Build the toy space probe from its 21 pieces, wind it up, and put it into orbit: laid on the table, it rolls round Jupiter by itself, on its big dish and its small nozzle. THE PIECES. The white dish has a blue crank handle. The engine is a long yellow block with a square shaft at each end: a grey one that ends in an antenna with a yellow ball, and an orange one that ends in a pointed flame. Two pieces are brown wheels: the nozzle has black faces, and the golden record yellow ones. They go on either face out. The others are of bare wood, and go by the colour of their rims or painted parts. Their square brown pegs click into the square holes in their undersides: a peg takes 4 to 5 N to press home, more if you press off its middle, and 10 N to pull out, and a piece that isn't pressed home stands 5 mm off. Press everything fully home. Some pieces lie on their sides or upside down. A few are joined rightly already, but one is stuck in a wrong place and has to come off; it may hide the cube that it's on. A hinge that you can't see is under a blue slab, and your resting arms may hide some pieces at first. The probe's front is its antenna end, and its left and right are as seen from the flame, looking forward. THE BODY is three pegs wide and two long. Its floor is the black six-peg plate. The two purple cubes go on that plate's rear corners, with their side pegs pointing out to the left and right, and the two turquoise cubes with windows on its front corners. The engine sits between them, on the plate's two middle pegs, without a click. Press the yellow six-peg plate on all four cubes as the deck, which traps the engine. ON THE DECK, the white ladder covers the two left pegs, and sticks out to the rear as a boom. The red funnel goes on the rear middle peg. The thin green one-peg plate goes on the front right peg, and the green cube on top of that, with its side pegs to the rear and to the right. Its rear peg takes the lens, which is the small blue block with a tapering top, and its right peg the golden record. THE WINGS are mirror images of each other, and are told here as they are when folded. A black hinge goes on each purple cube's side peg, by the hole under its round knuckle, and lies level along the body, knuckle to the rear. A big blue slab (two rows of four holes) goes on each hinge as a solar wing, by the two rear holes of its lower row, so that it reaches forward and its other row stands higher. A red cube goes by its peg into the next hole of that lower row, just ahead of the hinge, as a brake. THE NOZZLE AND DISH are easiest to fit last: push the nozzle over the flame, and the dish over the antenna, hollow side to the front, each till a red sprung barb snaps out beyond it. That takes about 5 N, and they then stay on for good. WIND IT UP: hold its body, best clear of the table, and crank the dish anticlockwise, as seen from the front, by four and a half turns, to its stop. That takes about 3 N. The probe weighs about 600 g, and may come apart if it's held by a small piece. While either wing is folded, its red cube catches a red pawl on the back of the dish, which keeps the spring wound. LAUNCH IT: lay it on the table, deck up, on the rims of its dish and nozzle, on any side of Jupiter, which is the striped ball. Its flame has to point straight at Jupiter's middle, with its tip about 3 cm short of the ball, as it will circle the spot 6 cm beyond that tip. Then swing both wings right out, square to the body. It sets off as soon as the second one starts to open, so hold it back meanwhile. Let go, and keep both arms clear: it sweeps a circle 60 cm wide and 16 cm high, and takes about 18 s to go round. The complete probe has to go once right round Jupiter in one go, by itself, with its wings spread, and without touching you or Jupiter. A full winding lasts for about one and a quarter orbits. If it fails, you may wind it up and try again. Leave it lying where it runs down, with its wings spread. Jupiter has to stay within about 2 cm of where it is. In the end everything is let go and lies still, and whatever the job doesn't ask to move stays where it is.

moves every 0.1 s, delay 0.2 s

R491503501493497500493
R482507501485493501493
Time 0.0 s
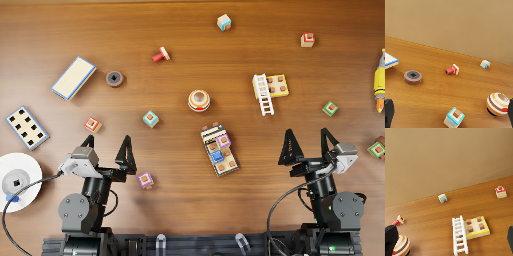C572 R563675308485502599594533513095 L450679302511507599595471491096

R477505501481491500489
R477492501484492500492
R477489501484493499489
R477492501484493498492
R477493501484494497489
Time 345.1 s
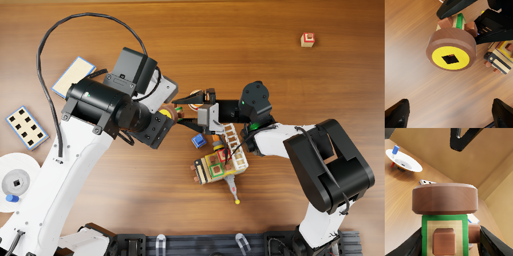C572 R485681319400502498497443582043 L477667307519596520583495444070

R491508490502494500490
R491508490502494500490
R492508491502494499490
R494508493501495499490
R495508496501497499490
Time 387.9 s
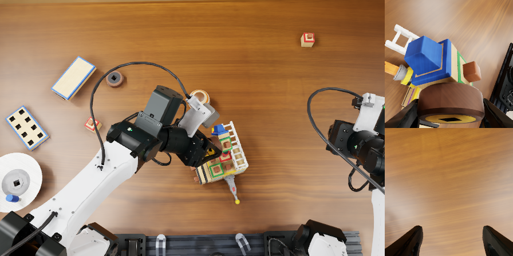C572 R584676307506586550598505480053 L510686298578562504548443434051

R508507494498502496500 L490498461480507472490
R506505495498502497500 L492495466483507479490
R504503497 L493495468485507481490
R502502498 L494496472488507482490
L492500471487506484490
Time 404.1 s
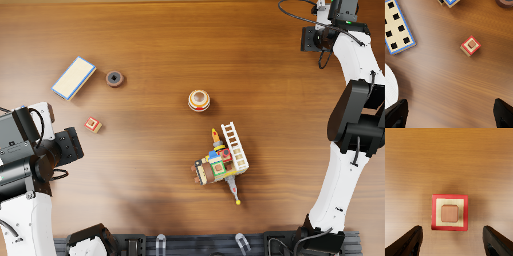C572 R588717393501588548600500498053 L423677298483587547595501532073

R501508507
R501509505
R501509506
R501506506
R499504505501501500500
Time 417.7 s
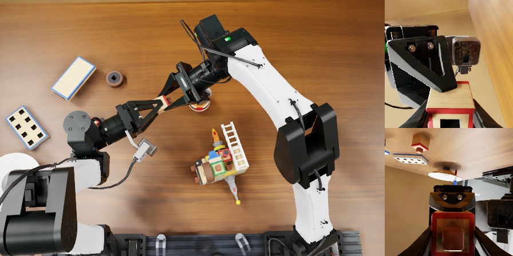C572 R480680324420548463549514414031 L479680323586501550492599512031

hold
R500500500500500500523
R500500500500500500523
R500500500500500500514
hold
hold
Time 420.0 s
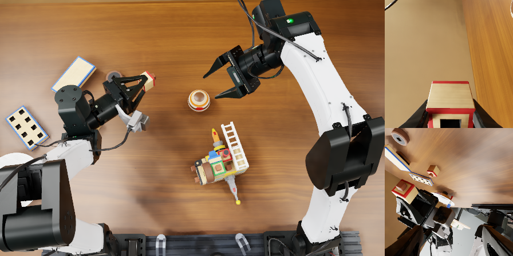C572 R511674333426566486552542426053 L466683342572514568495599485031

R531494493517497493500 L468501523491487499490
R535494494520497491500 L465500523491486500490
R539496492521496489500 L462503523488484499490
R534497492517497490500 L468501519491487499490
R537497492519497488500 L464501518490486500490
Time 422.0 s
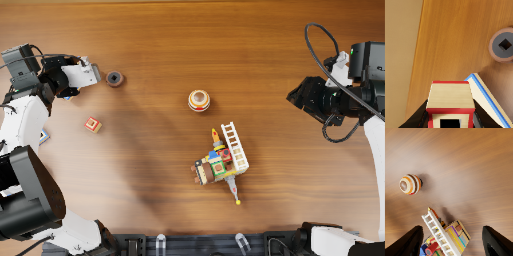C572 R561673322468588535585543470053 L420692355521567571525567430031

R538509478508497478500 L463504488488486501490
R532509479506498481500 L468503490490488501490
R533509478506498480500 L466504488489488501490
R536512476506498478500 L465506483487487501490
R531511477504499481500 L469504486490489501490
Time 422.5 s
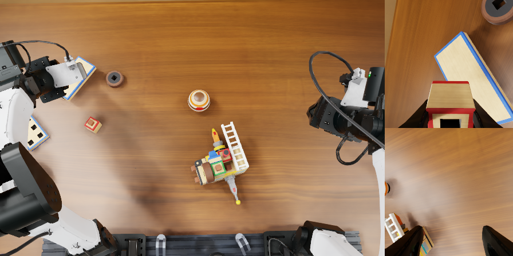C572 R572674316485588544593528476053 L410695350511579561535555424031

R531510476502499479500 L467505483489488502490
R534512475502499478500 L466507479487487501490
R528512478501500481500 L471506483490489501490
R518508485500499487500 L469507480489488502490
R510506492499499492500 L469508474486488501490
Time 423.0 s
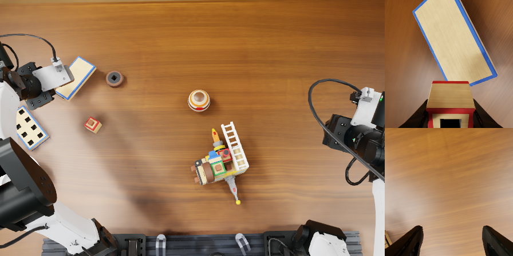C572 R583677308504587549597507478053 L399698343502589546546540421031

R508507494499500495500 L473505479489489501490
R506507494499501496500 L470505476488489502490
R506507494500502497500 L471505471485488502490
R504504495 L475504476488490502490
R503501497 L474505474488490502490
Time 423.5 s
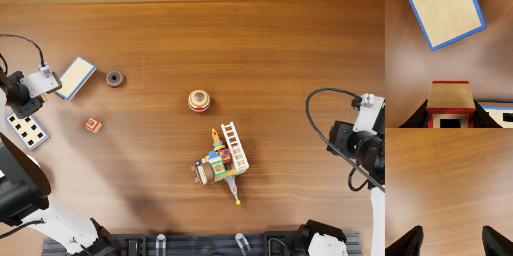C572 R585678306508587549598502479053 L391702333497596528556525421031

L476504472487490501490
L477503473487490501490
L479504476489491501490
L484505479490493500490
L487506481491494500490
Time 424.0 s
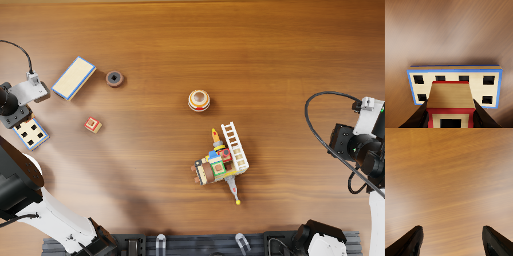C572 R586678306510587549598501478053 L384704323494599510564512424031

L488505484492494500490
L491503489495495500490
L494503494498497499490
L497504498
L499505499
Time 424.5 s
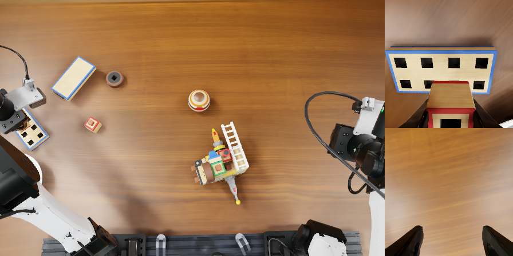C572 R586678306510587549598501478053 L382706319494600500567505426031

L501507500500498498490
L502508501500498497490
L502507500500499497490
L502506499500499497490
L502503499
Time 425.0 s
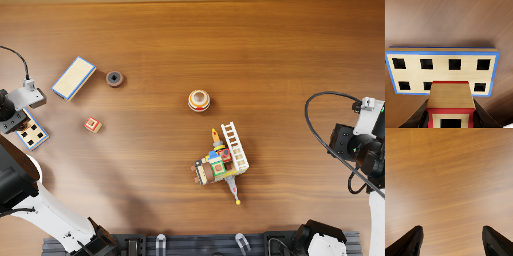C572 R586678306510587549598501478053 L382708319494600499568503427031

L502503500
L502503499
L503503499
L503503499
L503503499
L502503499
L501503498
L500502498
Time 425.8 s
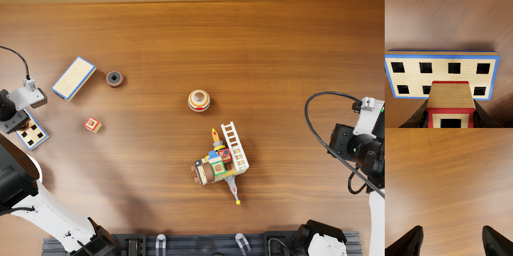C572 R586678306510587549598501478053 L382708320496600501568503427031

L500501498
L500501498
L500501498
L500501498
L500501498
L500501498
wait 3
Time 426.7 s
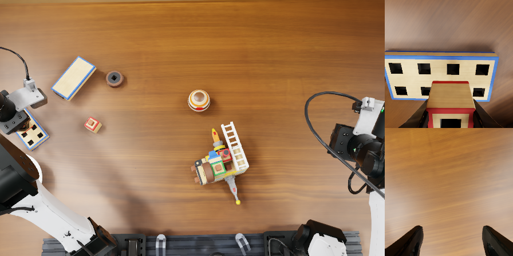C572 R586678306510587549598501478053 L382709319497600500569502427031

hold
L502502501
L503504501499500499490
L504506503
L505507504500500498490
L506506505
L507505506
L506504506
L505503505501501499490
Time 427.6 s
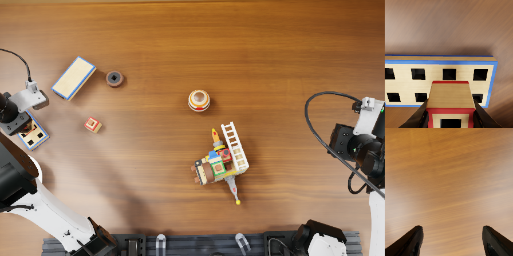C572 R586678306510587549598501478053 L383711319498600499569501428031

L504502504
L504501504
L504501504
L504501504
L504500504
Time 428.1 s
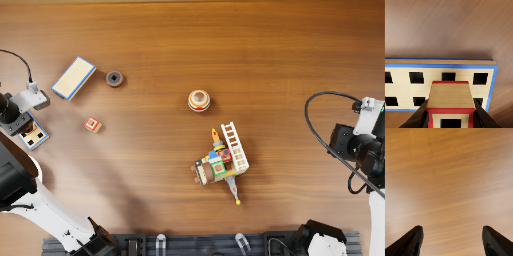C572 R586678306510587549598501478053 L383712319499600499570500428031

L503500504
L503500503
L502500503
hold
hold
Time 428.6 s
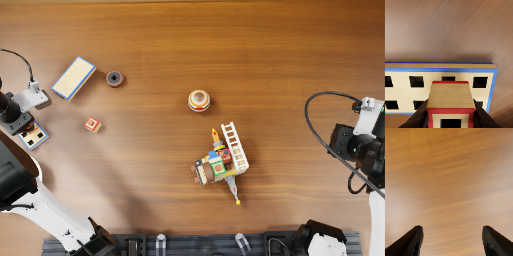C572 R586678306510587549598501478053 L384712320499600500569500428031

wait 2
L500499501500500499490
L501499502
L501499502
L500498502
L500498502
L500498502
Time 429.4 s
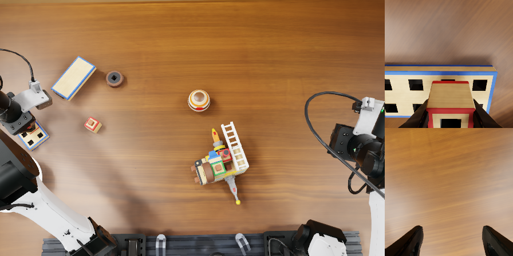C572 R586678306510587549598501478053 L385713320500600500569500428031

L500498502
L500498502
L500498503
L499498503
L499498503
L498498502
L499498501
L498497500
L499497500
L499499500
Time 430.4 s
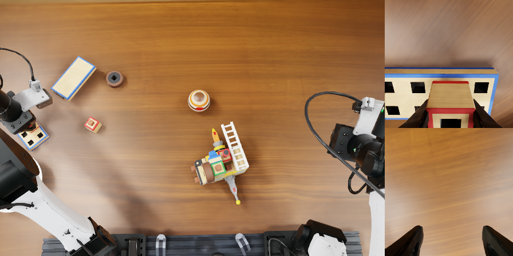C572 R586678306510587549598501478053 L385713321500600500569500427031

L499501499
L499502499500499500490
L500504498499499499490
L500504499
L498504501500500500490
L497503502
L497503502501500501490
L498501500
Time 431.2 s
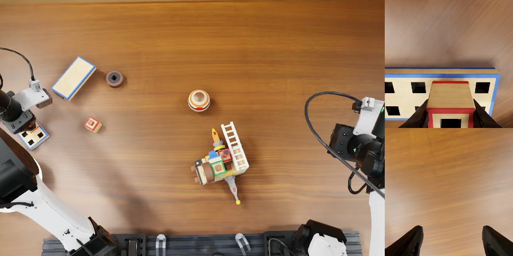C572 R586678306510587549598501478053 L384713321501600500569499428031

L500501498500500500490
L501501497
L500501497
L500501497
L500501497
L500501497
L500501497
L501501497
L501501498
L501501498
L501501498
L501501498
L501500498
hold
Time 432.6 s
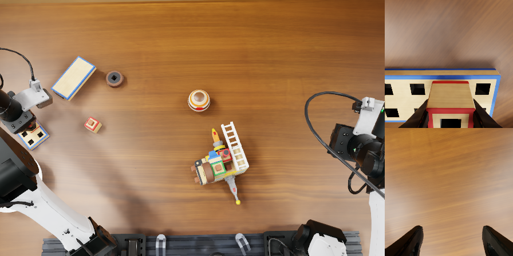C572 R586678306510587549598501478053 L384714321501600500569499428031

hold
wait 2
L502506497499500499490
L504513495498500499490
L505518493496500498490
L507520491495500497490
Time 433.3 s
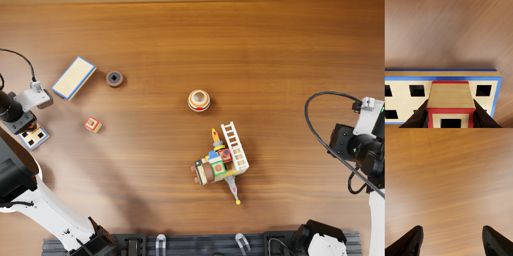C572 R586678306510587549598501478053 L385715321501600500569500428031

L507522489494500496490
L508525488493500495490
L508525488493500495490
L509525488493500495490
L509525488493500495490
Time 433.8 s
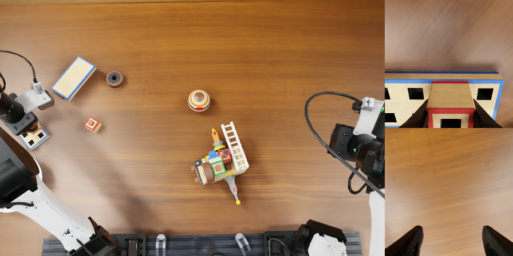C572 R586678306510587549598501478053 L385715321500600500569500428031

L509525488493500495490
L506519491494500496490
L504512494496500498490
L502507498498500499490
L499501500499500500490
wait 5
L498501501
L498501502
L498501502
L498501501
L498501501
hold
hold
hold
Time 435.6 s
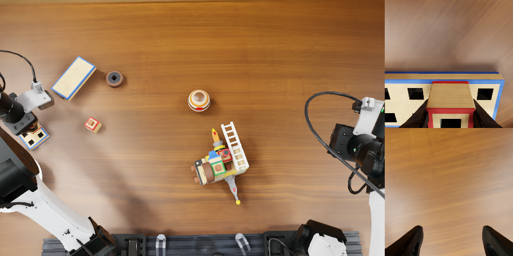C572 R586678306510587549598501478053 L385715321500600501569500428031

hold
R495500515504496502505 L499486501501500501490
R490501529508492504505 L498472503502500502490
R488504528506492505500 L497469504503500503490
R481509528505489508506 L503463512506499502490
R477506533508487509506 L512458514508497499490
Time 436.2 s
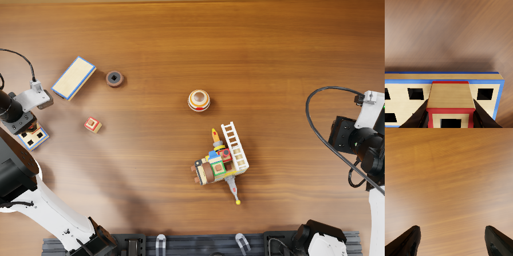C572 R586677313509582556598503480057 L384712321501600499569499428031

R475506531508486508500 L515456518509497499490
R473507527507485508506 L523456523511495496490
R472506526507485508506 L530455526513494494490
R471506528507484509500 L535454527514493492490
R476507517504487507500 L526461521512494494490
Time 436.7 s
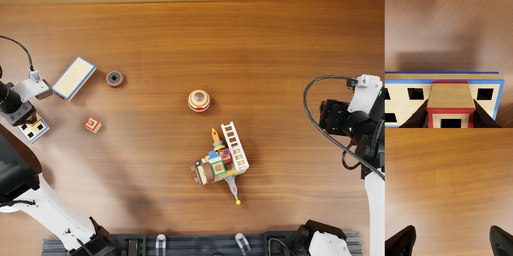C572 R581677326496573568599512494068 L390704325506600501571497429031

R475506515504487507505 L529465520512493493490
R473504518506486506505 L535469520511493491490
R470504522508484507500 L543469522511492488490
R468507519507483507500 L548469523510492487490
R467507517507483507500 L548468523510492486490
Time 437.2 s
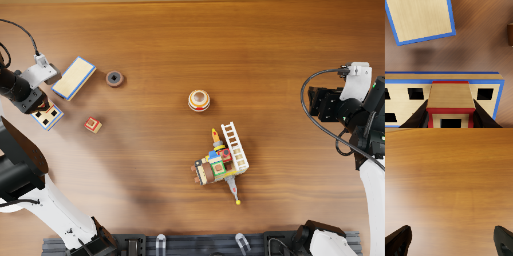C572 R575676336482563576598518509072 L402700332516598508574493433031

R466505516507483507500 L548468522510492485490
R466505513506483507508 L549468520509491484490
R466506511506482507508 L550468518508491483490
R467506510507482506500 L550468516507492483490
R466507507506482506500 L551467514506492482490
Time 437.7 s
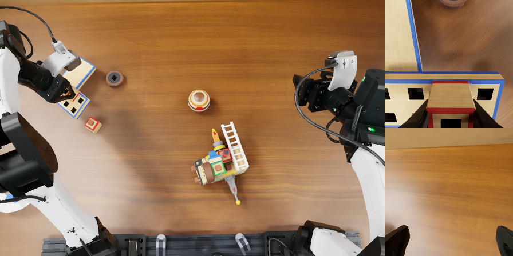C572 R566676345465550579594521528079 L419697340531594512577482439031

R466507504506482506500 L553465513506493481490
R466506503506481505500 L553465512505493481490
R473507500503485504500 L538468509506494486490
R473507498503485504506 L538467506505494485490
R472505498505485504506 L542465504504495484490
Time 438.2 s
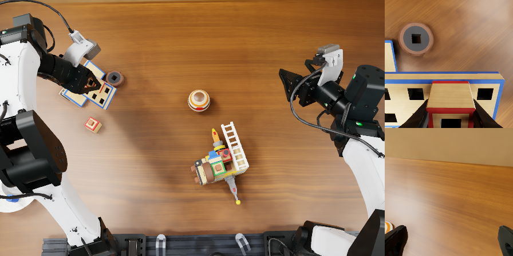C572 R557676349449538577586521546079 L436694344547587515577468444031

R469506498506483504500 L549465502502495482490
R474509496503486503500 L540469501502497485490
R474509494503486503500 L540469498501496484490
R473508493505484503500 L542469496500496483490
R470508493506483503500 L547467495499496481490
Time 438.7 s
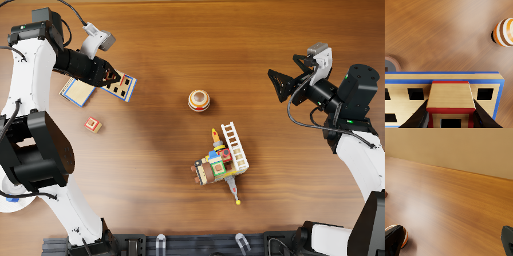C572 R551675350438528573579518559085 L449689347558580516574457448031

R468510489505481503500 L554466491496498479490
R468510487506480503500 L554466489495498478490
R470510486506481503500 L550467489495498479490
R470512483505481502500 L548468486493498479490
R469513481505480502500 L549467484492499478490
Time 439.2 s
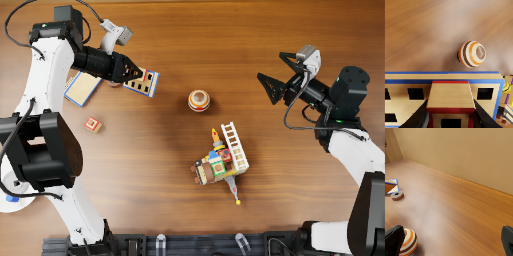C572 R542674349425516564566510575085 L466685347572569512565441453031

R472511482505481502500 L544467484492499479490
R472513479506481502500 L545467481491500479490
R472513475507480501500 L545467479490500479490
R474514477504482501500 L539469480491501481490
R475515474504480501500 L539470476488502480490
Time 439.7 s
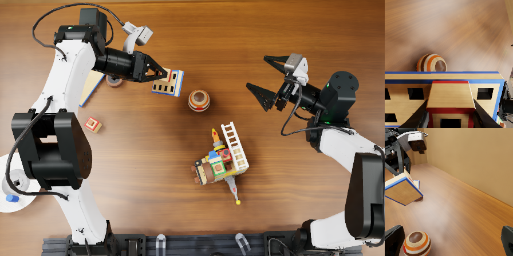C572 R534675344413507550550499587085 L482682344584555505552424461031

R475515472506480500500 L539472475488503480490
R478516474504482500500 L533474476489502482490
R479516474504482500500 L530476475489503483490
R481515475504483500500 L524477476489503484490
R482516475503484499500 L522478477491503485490
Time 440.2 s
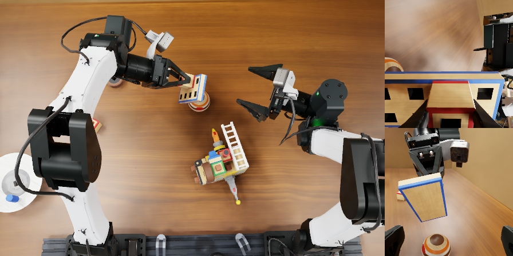C572 R527677336405501532532488594085 L495681339591540496538412473031

R484514477501487499500 L519479479493503487490
R484511484501490500500 L512478483494502489490
R484509489500493500500 L507477487497501491490
R484510493497495500500 L503477490500501493490
R485508495496496500500 L503479489500501494490
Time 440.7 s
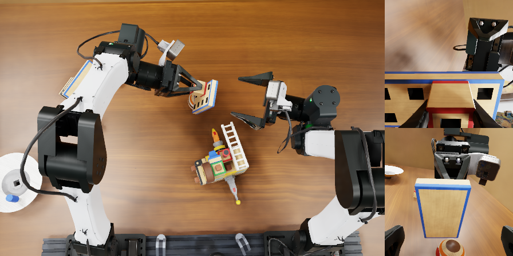C572 R522679330402500520520480596085 L501681336594531490529406480031

R486508497497497500500 L502479490501501494490
R487508499497497500500 L502479490501501494490
R488508500497498500500 L502481492501501495490
R491506502 L502486494501501496490
R493505503 L502494496
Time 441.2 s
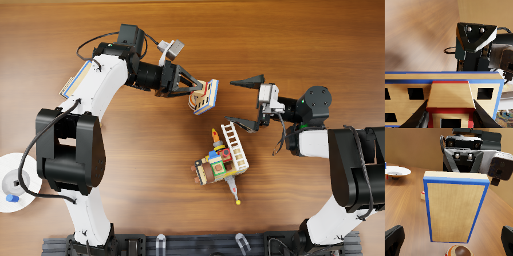C572 R518680328401500515515482597085 L501677334595528490526405480031

R494504503 L501500498
R494504503 L500502500
R495504503 L500502500
R495504503 L499502501
R496503503 L499502500
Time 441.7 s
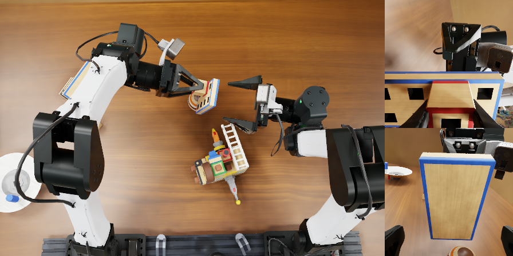C572 R517681328401500515515482597085 L502675333596526490523405480031

R498500503
R499499503
R499498503
hold
hold
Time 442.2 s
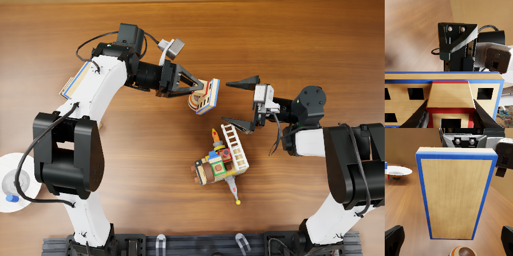C572 R516682328401500515515483597085 L502675333596526490523405480031

hold
hold
R492501501498500500500
R484502502497500499500
R486502502
R487499504
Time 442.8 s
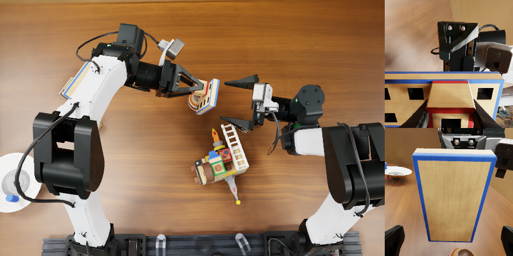C572 R514682328401501514514486598085 L502675333596526489523405480031

R488498505
R489499504
R491500503501501500500
R492501503
R492500503500501500500
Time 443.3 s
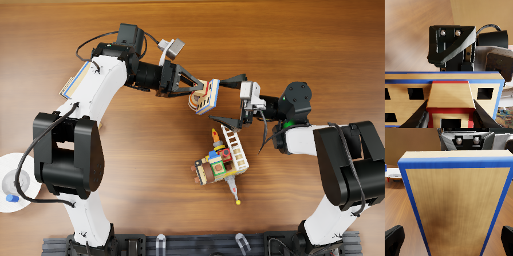C572 R508682329401501514514487598085 L502675333596526489523405480031

R494500503
R494500503
R493500503
R495499502
R498498502502500500500
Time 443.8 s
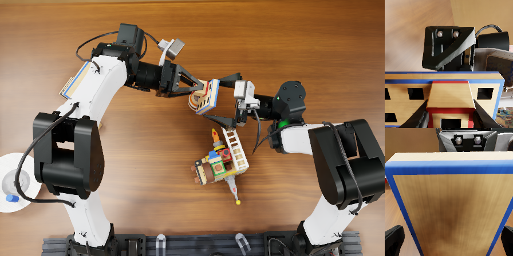C572 R505682330401501514514486598085 L502676333596526489523405480031

R500498501
hold
hold
hold
R500499500501500500468
R500499500501500500468
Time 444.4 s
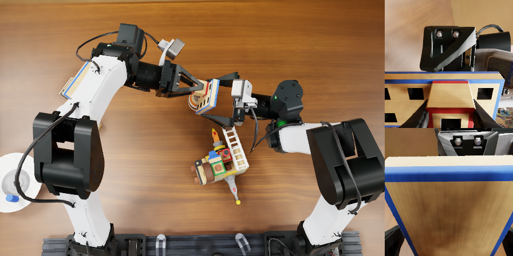C572 R504682330401501515514486598085 L502676333596526490524405480031

R500500500501500500485
R500500499501500500490
R500500499501500500490
R500500500500500500490
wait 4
L501500501500500500523
L501500501500500500523
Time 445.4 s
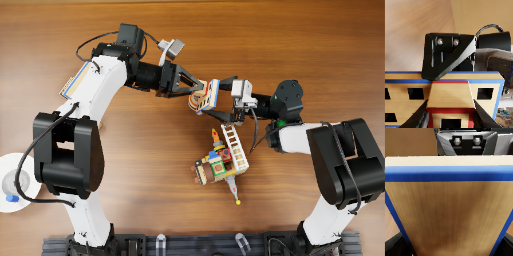C572 R504682330401501515515486598064 L502676333596526489524405480031

L500500501500500500514
hold
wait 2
L487497505502499501500
L473494509503498502500
L463490509509498505500
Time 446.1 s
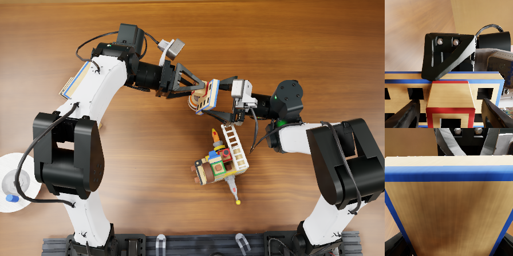C572 R504682330401501515515486598064 L502676332596526488524405482053

L456487508516498509500
L465489504517500509500
L466495497516500514500
L464498490514498519500
L471496489511498517500
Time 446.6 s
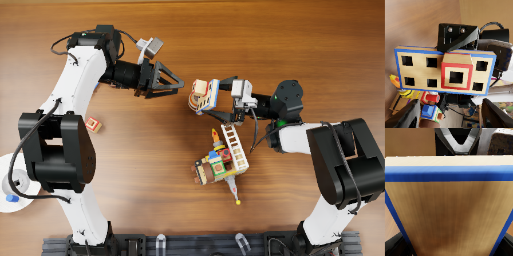C572 R504682330401501515515486598064 L488674332594534492532407482053

R490502510495502498490 L471496485509496518500
R480504522489504497490 L471501483507496519500
R481502523492505497490 L473503486505495516500
R479502525491507496490 L471502487505494517500
R476507527488508493490 L470503486504493517500
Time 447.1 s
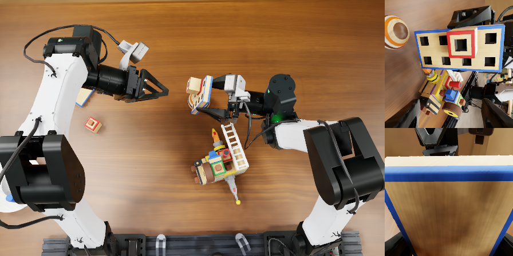C572 R499683334401506515515494599064 L478674327585553500551418474053

R477505525490507494490 L473503487503493516500
R475505524491508492490 L470502487504491517500
R472509524488508490490 L467504485504490519500
R478506518492507492490 L473503487502491516500
R477506515493507490490 L469503487503489517500
